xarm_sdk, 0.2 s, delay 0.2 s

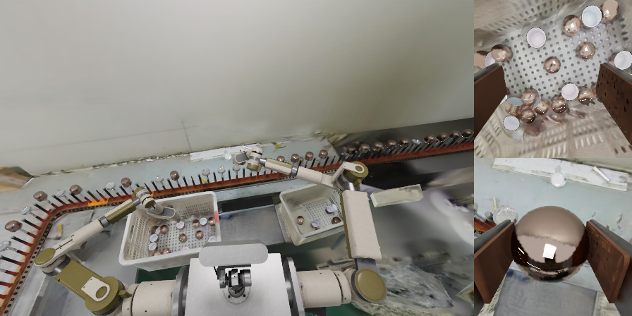R 684 -54 507, 58 23 -78, 34 -94 -2, 52. L 432 368 300, 20 -5 -98, -24 -97 0, 73. Camera -104 -18 1379, 67 -1 -74, -5 -100 -3
right.set_servo_cartesian([684.4, -53.6, 507.1, -178.7, -38.3, 19.3])
right.set_gripper_position(528)
left.set_servo_cartesian([431.6, 367.8, 299.9, 179.8, -12.0, -13.7])
left.set_gripper_position(735)

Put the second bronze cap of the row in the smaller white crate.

right.set_servo_cartesian([676.4, -90.5, 533.9, -178.3, -37.3, 17.1])
right.set_gripper_position(418)
left.set_servo_cartesian([434.5, 367.9, 348.4, 179.7, -12.6, -13.7])
left.set_gripper_position(734)
